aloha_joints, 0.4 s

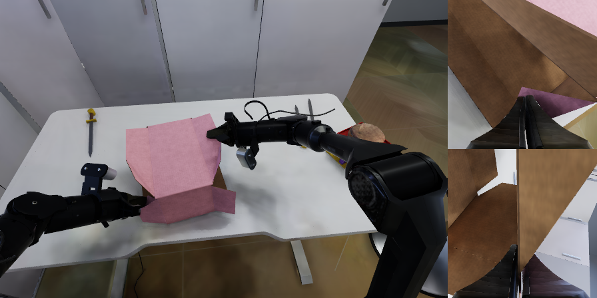R joints 11 113 -76 -89 -59 -37, 424 -9 157, 26 92 -29, -8 32 95, 3. L joints 2 66 -34 -57 44 54, 261 169 115, 47 -52 -71, -40 -85 36, 0. Camera -15 -10 607, 65 -5 -76, -7 -100 0
[0.034, 1.157, -0.591, -0.994, 0.766, 0.948, 0.00, 0.188, 1.966, -1.329, -1.561, -1.029, -0.654, 0.03]

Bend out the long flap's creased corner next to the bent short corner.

[0.009, 1.057, -0.676, -0.792, 0.773, 0.842, 0.00, 0.188, 1.966, -1.329, -1.561, -1.029, -0.654, 0.00]
